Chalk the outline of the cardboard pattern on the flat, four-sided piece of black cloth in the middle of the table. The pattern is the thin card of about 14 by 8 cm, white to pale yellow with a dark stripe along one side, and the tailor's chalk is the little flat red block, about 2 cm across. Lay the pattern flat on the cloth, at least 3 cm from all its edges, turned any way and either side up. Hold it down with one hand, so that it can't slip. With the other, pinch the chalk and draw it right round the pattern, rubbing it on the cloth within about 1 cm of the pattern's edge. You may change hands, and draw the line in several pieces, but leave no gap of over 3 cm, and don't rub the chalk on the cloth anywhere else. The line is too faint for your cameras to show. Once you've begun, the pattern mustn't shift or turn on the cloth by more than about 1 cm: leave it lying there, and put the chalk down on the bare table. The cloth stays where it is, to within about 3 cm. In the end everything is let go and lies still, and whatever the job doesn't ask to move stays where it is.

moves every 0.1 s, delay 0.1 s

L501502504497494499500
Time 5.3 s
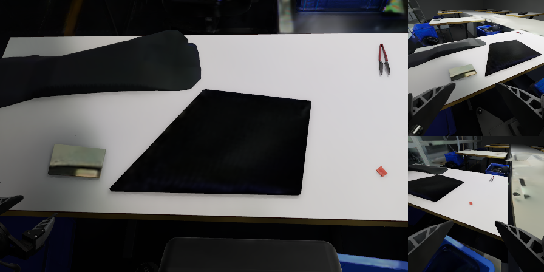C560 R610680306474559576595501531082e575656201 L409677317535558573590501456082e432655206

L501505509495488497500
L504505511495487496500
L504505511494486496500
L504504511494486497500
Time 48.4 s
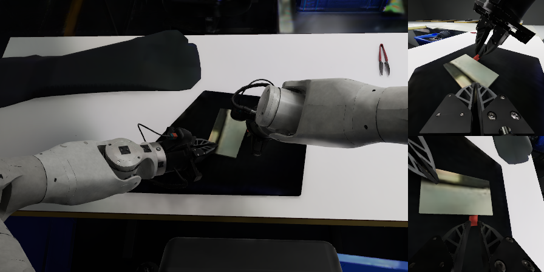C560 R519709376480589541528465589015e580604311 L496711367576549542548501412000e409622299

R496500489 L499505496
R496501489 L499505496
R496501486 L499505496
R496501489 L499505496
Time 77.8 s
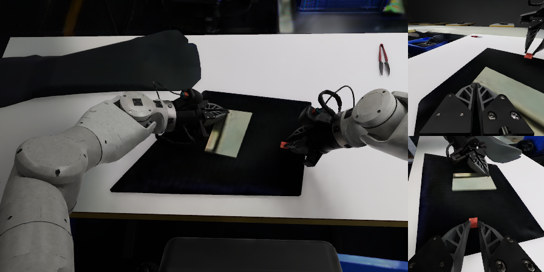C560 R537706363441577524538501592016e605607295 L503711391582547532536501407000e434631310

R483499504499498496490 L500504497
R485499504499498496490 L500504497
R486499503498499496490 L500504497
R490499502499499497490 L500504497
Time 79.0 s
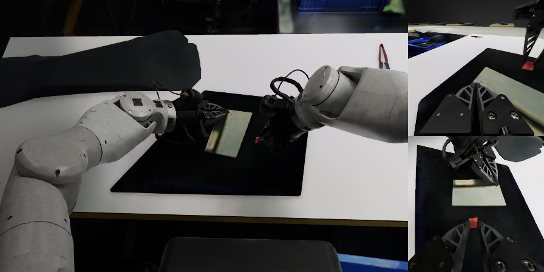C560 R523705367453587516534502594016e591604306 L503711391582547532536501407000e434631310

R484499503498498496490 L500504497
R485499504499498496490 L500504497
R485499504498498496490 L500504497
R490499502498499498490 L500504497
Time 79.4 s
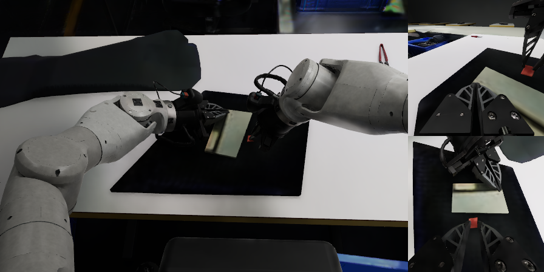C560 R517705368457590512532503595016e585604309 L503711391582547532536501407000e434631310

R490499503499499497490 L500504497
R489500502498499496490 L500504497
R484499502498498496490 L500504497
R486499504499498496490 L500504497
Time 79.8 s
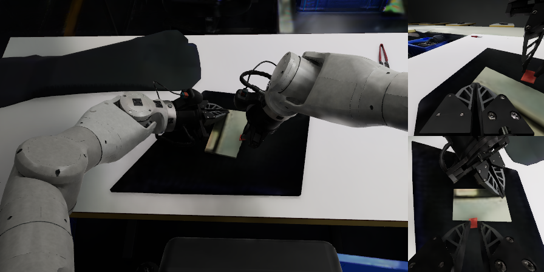C560 R512704369461592509531503595016e579604311 L503711391582547532536501407000e434631310

R485499503498498496490 L500504497
R491500502499499497490 L500504497
R491502503 L500504497
R489503503 L500504497
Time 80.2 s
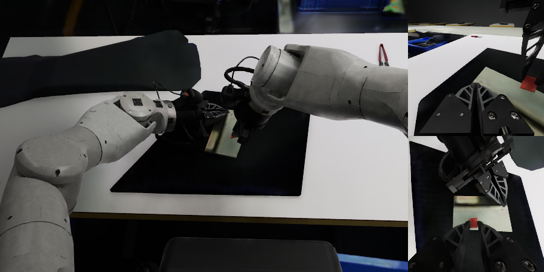C560 R508704371465593508529503596016e572604313 L503711391582547532536501407000e434631310

R485504502 L500504497
R491503501 L500504497
R491503501 L500504497
R490502501 L500504497
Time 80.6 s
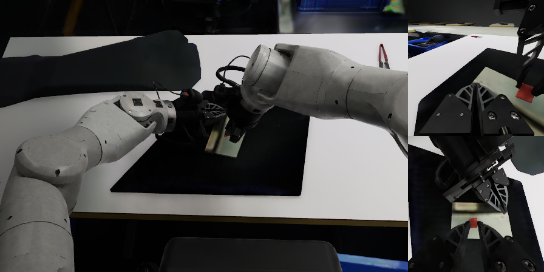C560 R504705372465593508530503595016e568606314 L503711391582547532536501407000e434631310

R487503501 L500504497
R490503501 L500504497
R491503501 L500504497
R491502501 L500504497
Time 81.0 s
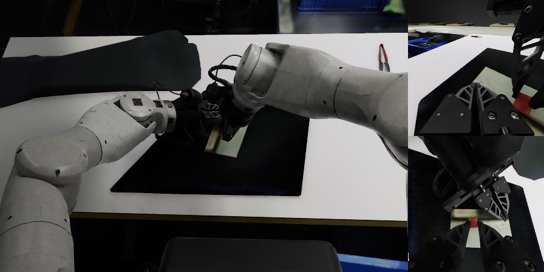C560 R500705373465593508529503596016e564607314 L503711391582547532536501407000e434631310

R491502500 L500504497
R492502500 L500504497
R493502500 L500504497
R494502500 L500504497
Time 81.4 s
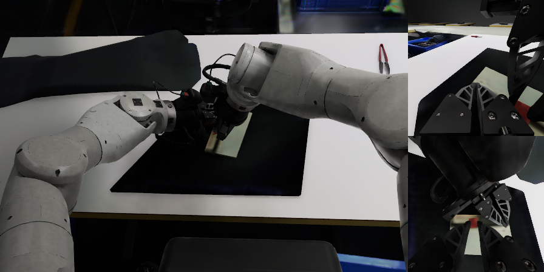C560 R497705374465593508529503596016e561608315 L503711391582547532536501407000e434631310

R495502499 L500504497
R496504499 L500504497
R496505499 L500504497
R497505498 L500504497
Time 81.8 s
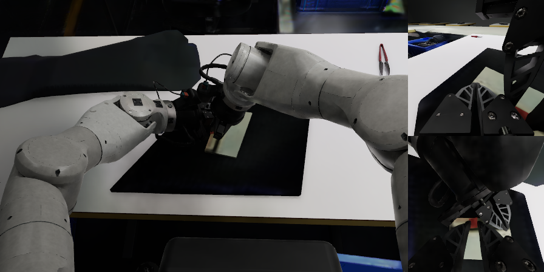C560 R495706375465593508530503595016e559609315 L503711391582547532536501407000e434631310

R498505498 L500504497
R498505499 L500504497
R497505499 L500504497
R498504499 L500504497
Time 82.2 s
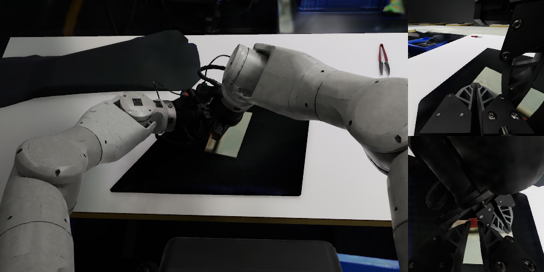C560 R494707375464593508530503595016e558610315 L503711391582547532536501407000e434631310

R499505498 L500504497
R500505498 L500504497
R501506498 L500504497
R501506499 L500504497
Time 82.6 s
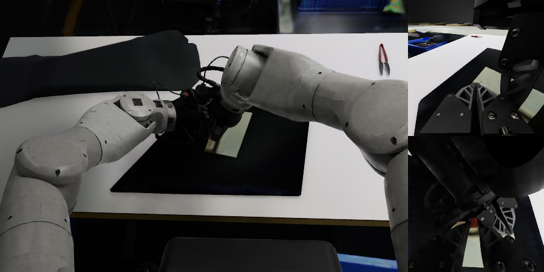C560 R494708375464593508530503595016e557611314 L503711391582547532536501407000e434631310

R501507499 L500504497
R500506498 L500504497
R500505498 L500504497
R500504498 L500504497
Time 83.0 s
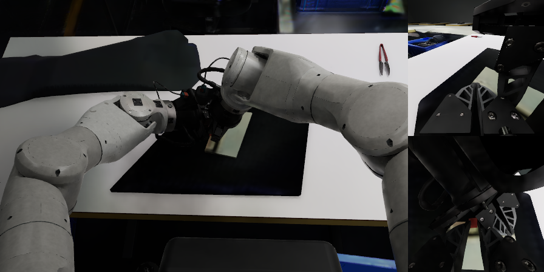C560 R494709375464593508530503595016e557612314 L503711391582547532536501407000e434631310

R501504497 L500504497
R501504497 L500504497
R501504497 L500504497
R501503497 L500504497
R501503497 L500504497
R501503497 L500504497
R501503497 L500504497
R501503497 L500504497
R501503497 L500504497
R501503497 L500504497
R501503497 L500504497
R501503497 L500504497
R500502495498500500490 L500504497
R500502493 L500504497
R498502488496500500490 L500504497
R497502484496500500490 L500504497
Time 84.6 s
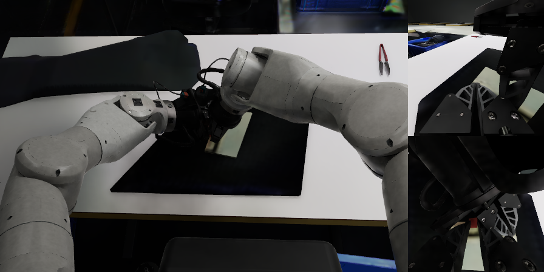C560 R494709374464593507530505595016e557612314 L503711391582547532536501407000e434631310

R495502482495500501490 L500504497
R495502481495499501490 L500504497
R496502481495499501490 L500504497
R496502481496500501490 L500504497
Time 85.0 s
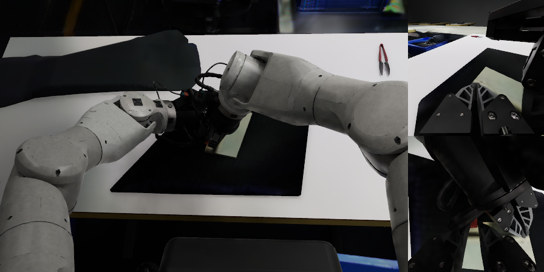C560 R492709368462593502529510595016e559611314 L503711391582547532536501407000e434631310

R496502482496500501490 L500504497
R495502481495499500490 L500504497
R495502481495500500490 L500504497
R495502482496500501490 L500504497
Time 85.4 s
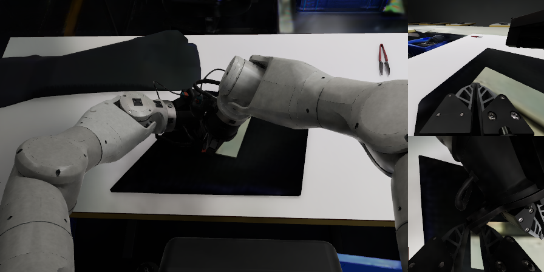C560 R490709362461592498529515594016e561611314 L503711391582547532536501407000e434631310

R504502486 L500504497
R511502491 L500504497
R516502494 L500504497
R517502495 L500504497
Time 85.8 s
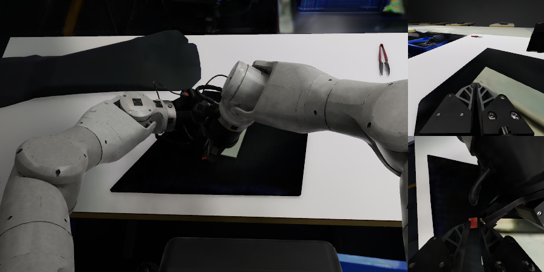C560 R492709358460591495529517594016e565610314 L503711391582547532536501407000e434631310

R518502496 L500504497
R518502497 L500504497
R518502497 L500504497
R518502497 L500504497
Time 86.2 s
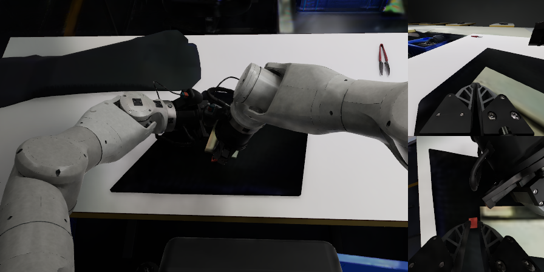C560 R498709357460591495529518594016e570609313 L503711391582547532536501407000e434631310

R518502496 L500504497
R518502496 L500504497
R518502496 L500504497
R518502497 L500504497
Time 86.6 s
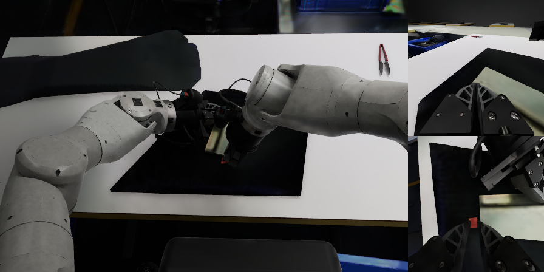C560 R504709355460591495529518594016e575607312 L503711391582547532536501407000e434631310

R518502497 L500504497
R518502496 L500504497
R518502496 L500504497
R514502502 L500504497
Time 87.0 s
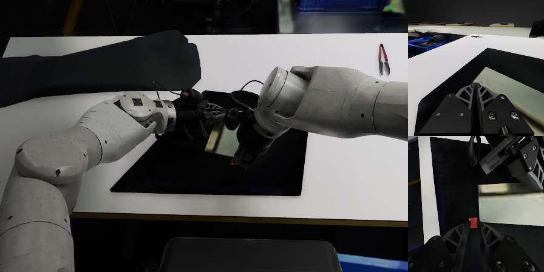C560 R510709354460591496529517594016e579606311 L503711391582547532536501407000e434631310

R510502509 L500504497
R508502514 L500504497
R507503514 L500504497
R507503513 L500504497
